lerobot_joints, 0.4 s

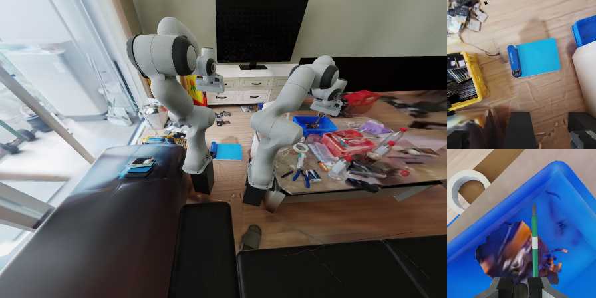R joints -26 45 -14 -85 13 128 26, 571 -650 129, 0 1 -100, -43 -90 0, 11. L joints 0 -38 -1 -159 -1 119 45, 325 215 307, -3 -1 -100, 1 -100 0, 78. Camera -597 -104 760, 68 16 -72, 24 -97 0
{"right_j1.pos": -26.0, "right_j2.pos": 45.2, "right_j3.pos": -14.4, "right_j4.pos": -84.8, "right_j5.pos": 12.8, "right_j6.pos": 127.9, "right_j7.pos": 26.1, "right_grip.pos": 14, "left_j1.pos": 0.4, "left_j2.pos": -37.6, "left_j3.pos": -0.7, "left_j4.pos": -158.8, "left_j5.pos": -0.9, "left_j6.pos": 119.2, "left_j7.pos": 45.0, "left_grip.pos": 100}

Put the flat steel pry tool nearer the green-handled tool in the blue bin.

{"right_j1.pos": -28.4, "right_j2.pos": 57.5, "right_j3.pos": -12.3, "right_j4.pos": -74.5, "right_j5.pos": 13.9, "right_j6.pos": 130.1, "right_j7.pos": 25.6, "right_grip.pos": 0, "left_j1.pos": 0.4, "left_j2.pos": -37.6, "left_j3.pos": -0.7, "left_j4.pos": -158.8, "left_j5.pos": -0.9, "left_j6.pos": 119.2, "left_j7.pos": 45.0, "left_grip.pos": 100}
